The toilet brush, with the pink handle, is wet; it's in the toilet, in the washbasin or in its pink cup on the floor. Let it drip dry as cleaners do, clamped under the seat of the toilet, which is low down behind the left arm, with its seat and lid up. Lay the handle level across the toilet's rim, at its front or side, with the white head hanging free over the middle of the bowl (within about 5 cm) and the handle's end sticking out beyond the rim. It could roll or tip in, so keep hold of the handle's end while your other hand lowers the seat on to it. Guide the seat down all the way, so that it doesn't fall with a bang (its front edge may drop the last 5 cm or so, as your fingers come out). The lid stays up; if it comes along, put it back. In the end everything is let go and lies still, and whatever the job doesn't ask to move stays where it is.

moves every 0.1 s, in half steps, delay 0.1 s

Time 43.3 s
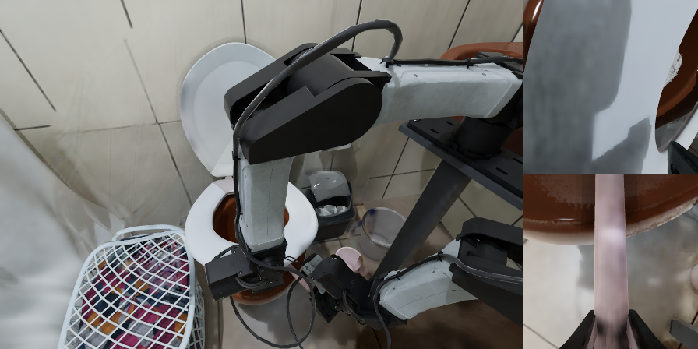C546 R525683319464583543573497568020 L492654327490589544479455587070

L494576499516510510500
R503502497 L493560504516510510500
L494554505513508510500
L492546506513508510500
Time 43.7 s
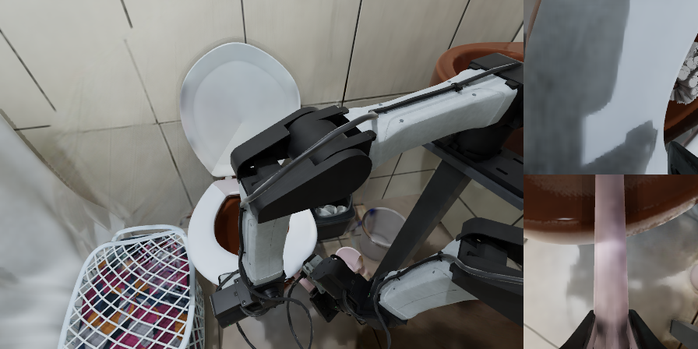C546 R525684319464583542573497568020 L493667324491587548480451585070

L492542506512508508500
L494526508512506508500
L491520508510506510500
L491516508510506510500
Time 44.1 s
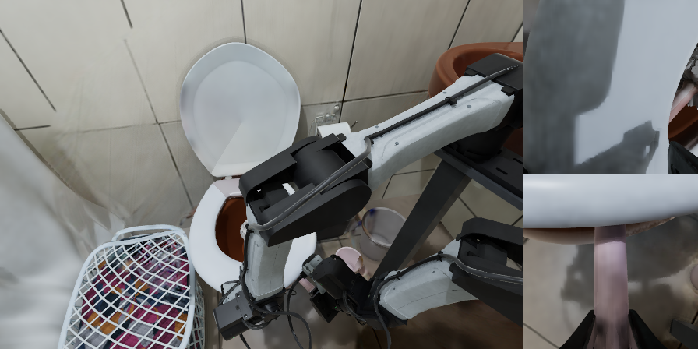C546 R525684319464583542573497568020 L493673323492586550481449584071

L491516508510506510500
L491514508510504510500
L489508509509504508500
L491510508509504508500
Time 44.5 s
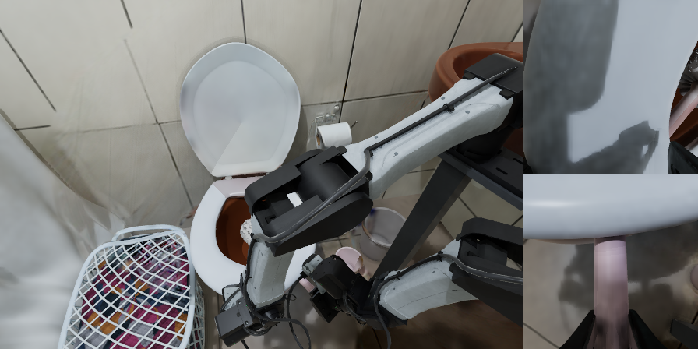C546 R525684319464583542573497568020 L493676323491585552482447583071

L495514507508504506500
L499518506508504506500
L504516507507504505500
L504510507505504506500
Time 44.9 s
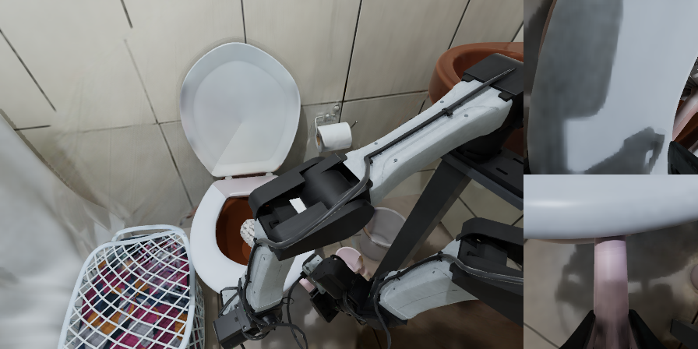C546 R525684319464583542573497568020 L492678322491584554483445582071

L502506509504504505500
L498504507504504505500
L499504508504504505500
L499504508504504505500
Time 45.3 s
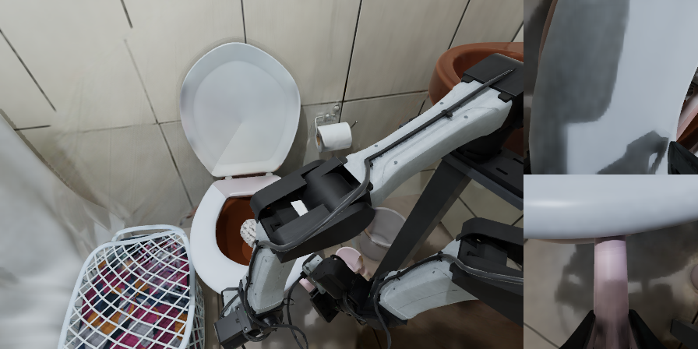C546 R525684319464583542573497568020 L492678322490584554484445582071

L504504507
L502502506
hold
hold
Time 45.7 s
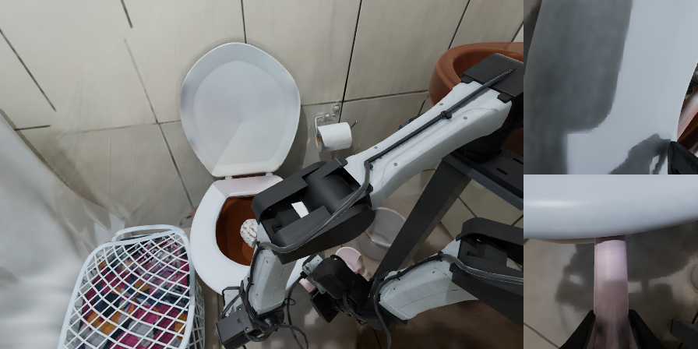C546 R525684319464583542573497568020 L493679323490583556486444581071

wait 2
L499492493494500499500
L499482486489500499500
R502502499499500498527 L501472479485500497500
R502502499499500498527 L485456466477500498500
